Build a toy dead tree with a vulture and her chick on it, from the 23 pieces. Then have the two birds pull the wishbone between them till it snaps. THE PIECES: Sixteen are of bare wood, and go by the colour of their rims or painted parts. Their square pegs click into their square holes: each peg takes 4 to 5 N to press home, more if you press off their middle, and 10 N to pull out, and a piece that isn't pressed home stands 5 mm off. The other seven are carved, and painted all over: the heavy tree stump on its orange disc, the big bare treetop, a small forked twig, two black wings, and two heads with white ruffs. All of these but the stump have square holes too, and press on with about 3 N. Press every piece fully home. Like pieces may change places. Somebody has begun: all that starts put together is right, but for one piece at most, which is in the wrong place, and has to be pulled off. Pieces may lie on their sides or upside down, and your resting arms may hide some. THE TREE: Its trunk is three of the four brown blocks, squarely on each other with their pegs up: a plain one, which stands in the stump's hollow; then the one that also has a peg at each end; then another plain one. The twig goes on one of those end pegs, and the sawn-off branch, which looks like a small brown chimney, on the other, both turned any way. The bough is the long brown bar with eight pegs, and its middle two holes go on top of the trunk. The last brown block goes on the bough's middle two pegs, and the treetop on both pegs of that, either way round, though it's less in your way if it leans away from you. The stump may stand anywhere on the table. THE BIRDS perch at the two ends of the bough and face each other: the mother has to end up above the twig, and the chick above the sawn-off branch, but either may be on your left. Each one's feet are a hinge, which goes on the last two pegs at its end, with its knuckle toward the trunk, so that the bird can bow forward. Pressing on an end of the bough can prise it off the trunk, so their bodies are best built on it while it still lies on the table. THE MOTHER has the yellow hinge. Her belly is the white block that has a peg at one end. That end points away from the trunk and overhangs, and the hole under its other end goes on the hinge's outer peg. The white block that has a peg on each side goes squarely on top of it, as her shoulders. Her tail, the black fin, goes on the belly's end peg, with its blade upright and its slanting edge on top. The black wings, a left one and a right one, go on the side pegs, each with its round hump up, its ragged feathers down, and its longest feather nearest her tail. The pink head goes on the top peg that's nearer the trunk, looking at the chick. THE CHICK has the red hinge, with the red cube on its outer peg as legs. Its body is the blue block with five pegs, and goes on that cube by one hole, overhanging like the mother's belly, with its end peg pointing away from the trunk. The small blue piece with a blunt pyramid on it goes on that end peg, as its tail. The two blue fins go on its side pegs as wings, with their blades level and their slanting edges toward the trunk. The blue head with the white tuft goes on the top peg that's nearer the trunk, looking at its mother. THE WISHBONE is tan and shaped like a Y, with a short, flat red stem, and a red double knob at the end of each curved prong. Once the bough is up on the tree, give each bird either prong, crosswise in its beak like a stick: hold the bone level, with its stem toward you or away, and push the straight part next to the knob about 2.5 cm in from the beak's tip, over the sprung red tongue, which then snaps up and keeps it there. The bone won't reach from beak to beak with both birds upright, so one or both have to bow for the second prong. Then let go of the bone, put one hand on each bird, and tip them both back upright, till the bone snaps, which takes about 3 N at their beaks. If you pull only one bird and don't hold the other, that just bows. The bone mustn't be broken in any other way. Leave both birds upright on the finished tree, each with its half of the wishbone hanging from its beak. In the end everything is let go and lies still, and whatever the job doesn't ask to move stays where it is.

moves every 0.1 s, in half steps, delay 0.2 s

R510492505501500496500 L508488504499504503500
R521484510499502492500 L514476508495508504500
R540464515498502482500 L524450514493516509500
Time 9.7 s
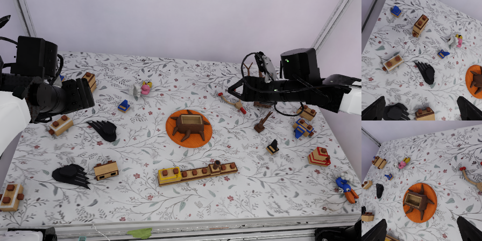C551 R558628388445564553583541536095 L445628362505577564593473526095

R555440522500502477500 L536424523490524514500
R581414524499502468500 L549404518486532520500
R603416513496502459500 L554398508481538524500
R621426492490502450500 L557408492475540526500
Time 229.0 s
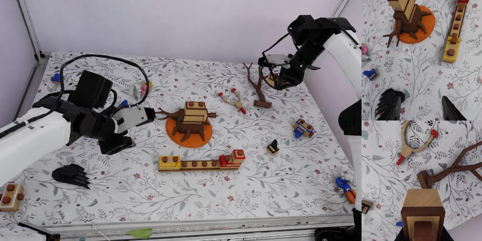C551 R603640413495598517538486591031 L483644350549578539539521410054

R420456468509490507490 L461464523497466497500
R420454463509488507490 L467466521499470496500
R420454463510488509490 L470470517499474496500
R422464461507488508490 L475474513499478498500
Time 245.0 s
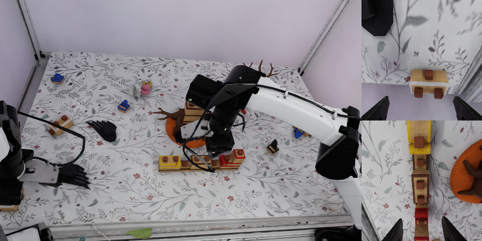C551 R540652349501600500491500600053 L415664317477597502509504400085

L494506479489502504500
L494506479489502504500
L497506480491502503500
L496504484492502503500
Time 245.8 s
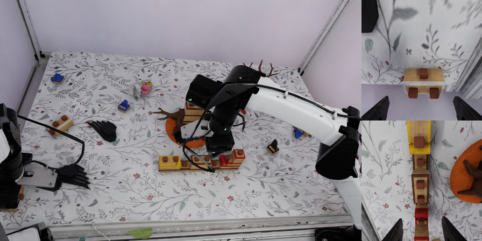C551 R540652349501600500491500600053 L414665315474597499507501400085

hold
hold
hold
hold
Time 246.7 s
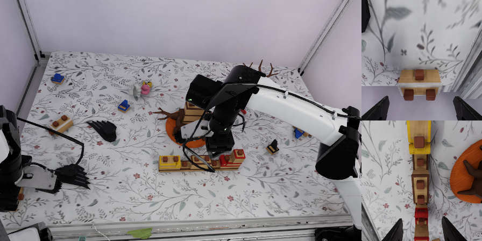C551 R540652349501600500491500600053 L414666313475597496508498400085

L488524515507500502500
L490520514507500502500
L491522512507500502500
L493522509
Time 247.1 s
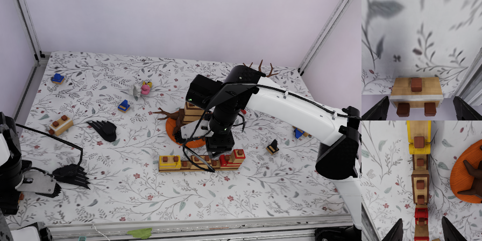C551 R540652349501600500491500600053 L413671313475597495508497400085

L493522511
L491522512
L493520511
L495512510
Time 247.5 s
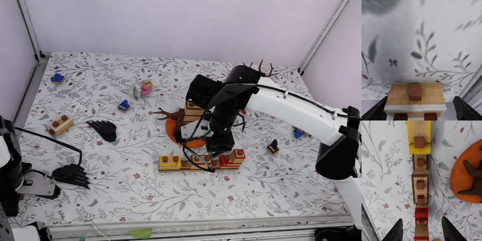C551 R540652349501600500491500600053 L412674313475597495509497400085

L497508510
L497504510
L498504507
L500504506
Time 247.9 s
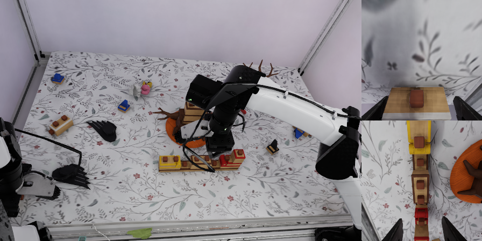C551 R540652349501600500491500600053 L411675313475597496509498400085

L500504506
L499504504
L499502504
hold
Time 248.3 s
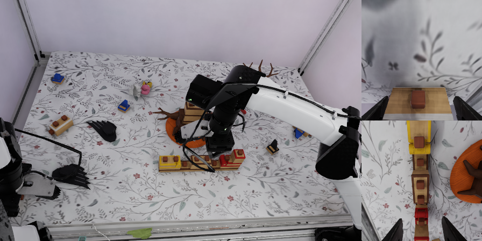C551 R540652349501600500491500600053 L411676314474597497508499400085

hold
L500500500499500498466
L502500499499500498466
L502500499499500498478
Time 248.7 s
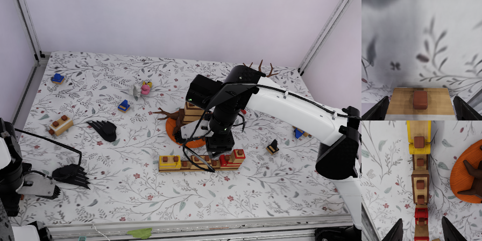C551 R540652349501600500491500600053 L411676314474596498508500400079

L502500499499500498488
L501500502500500500488
L501500502500500500488
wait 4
L501484502
L499470504500502500490
L504450505501494497490
L505434509506486498490
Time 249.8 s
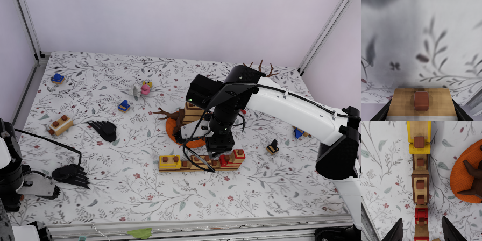C551 R540652349501600500491500600053 L411676314474597497508499400064

L514436510509470495490
L523450504510458492490
L532466501509448488490
L532474501508444486490
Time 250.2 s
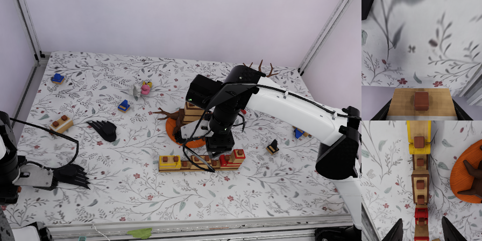C551 R540652349501600500491500600053 L411668316475597499514503401064

L531476504509440488490
L530478506509438488490
L531482508509438488490
L531482508507438489490
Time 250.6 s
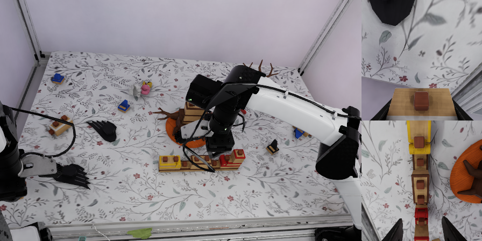C551 R540652349501600500491500600053 L415665317481598498537505407064

L529482511507436489490
L528480513507436489490
L525478516505436490490
L524476519505436490490
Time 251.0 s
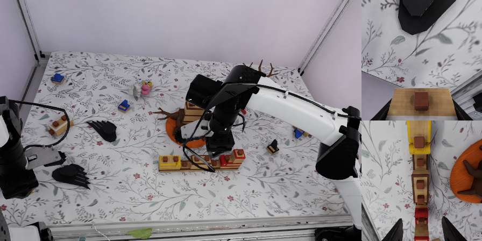C551 R540652349501600500491500600053 L419664319487599496561505421064

L522472526503436490490
L523472528501436491490
L520470531499436492490
L521468533499436492490
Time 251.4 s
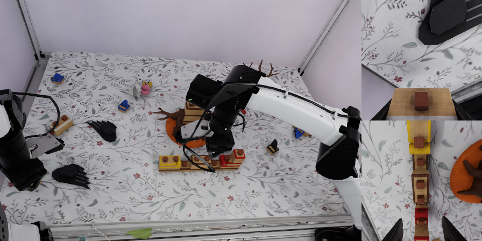C551 R540652349501600500491500600053 L422662323493600495580502440064

L518466536499436492490
L517466541497436492490
L517466545495436491490
L515468548495436491490
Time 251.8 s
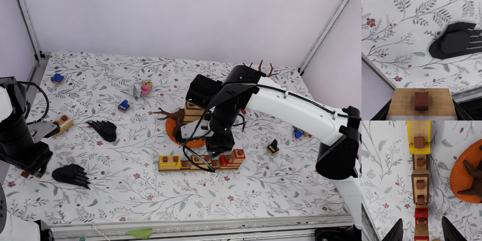C551 R540652349501600500491500600053 L424659329499600494594499465064

L514468550493436492490
L513468553493438492490
L512470557491438493490
L513472559489438493490
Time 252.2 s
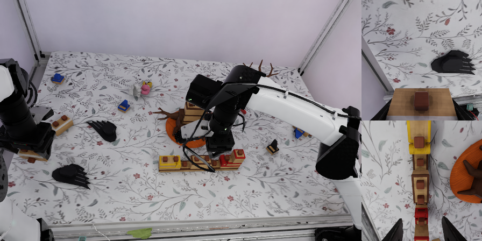C551 R540652349501600500491500600053 L425655338504600492600495492064

L512474562487438494490
L513476564487438494490
L513480564487438494490
L512484562485438495490
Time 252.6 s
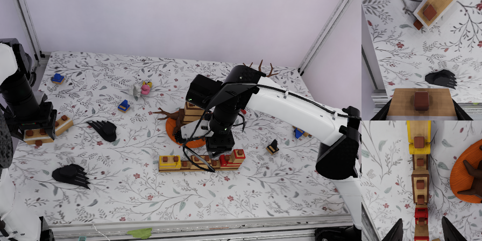C551 R540652349501600500491500600053 L425653350510599490598492519064

L513490559483438495490
L514494557483438495490
L517498551482438496490
L519500551482438496490
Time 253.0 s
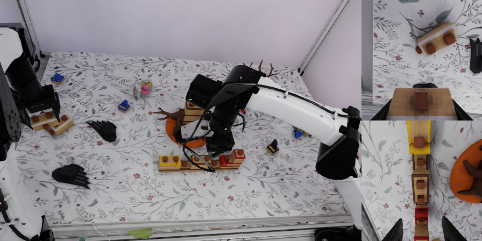C551 R540652349501600500491500600053 L424653363515598489589492546064

L517504547480442497490
L518506538482448496490
L518502519484460497490
L517502505487470498490
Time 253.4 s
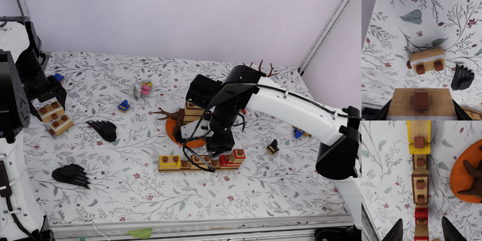C551 R540652349501600500491500600053 L425656373520597487573494568064

L515500501491478499490
L511502502494484500490
L510504503496488499490
L508504504496492499490
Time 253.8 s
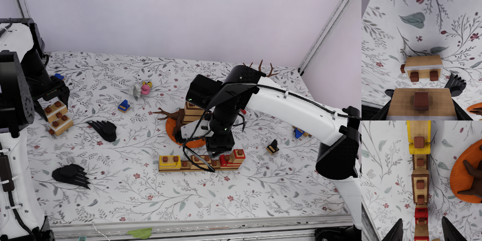C551 R540652349501600500491500600053 L426659375523596484563498577064

L508504504498494501490
L508502504
L506500504
L508500504
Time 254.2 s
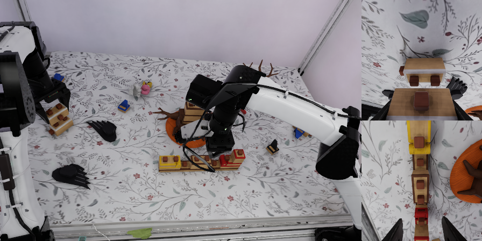C551 R540652349501600500491500600053 L426662375523596482561500579064

L506502500
L508502499
L509502497
L509502495
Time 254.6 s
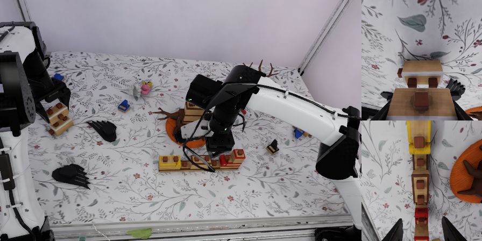C551 R540652349501600500491500600053 L426662376523596484560499580064

L509502495
L509500495
L509498495
L507498495
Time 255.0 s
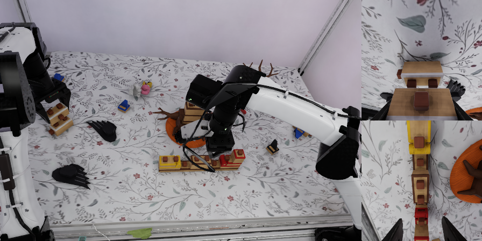C551 R540652349501600500491500600053 L426663376523596484560499580064

L505498496
L501496497
L501496497
L499496498
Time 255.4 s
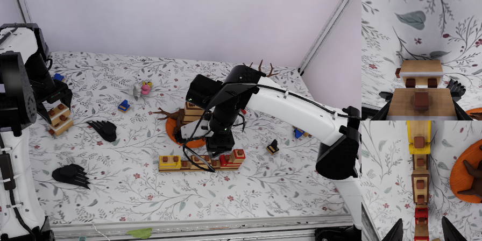C551 R540652349501600500491500600053 L427663376523596483560500580064

L499496498
L500496500
L500496500
L500496500
L500496500
L500496500
L500496500
L500500500
L500502500
L501506497
L501510497499500498490
L500510500
L498506507
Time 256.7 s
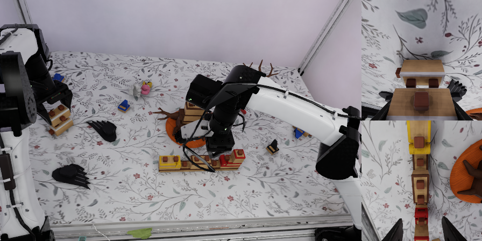C551 R540652349501600500491500600053 L427664375523596482560501580064

L498506507
L498506507
L496506508
L496506506
L498506505
L498508505
L497508503
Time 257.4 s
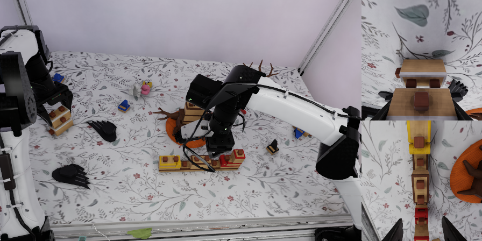C551 R540652349501600500491500600053 L427664375524595482559500580064

L499506503
L498504501
L499504498
L499506498
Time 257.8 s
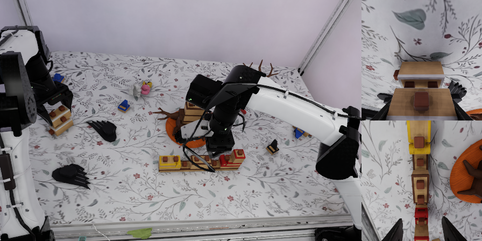C551 R540652349501600500491500600053 L427664376524596483559499580064

L499506498
L499506498
L499506498
L499508498
L499510498
L500508500
L500508500
L500508500
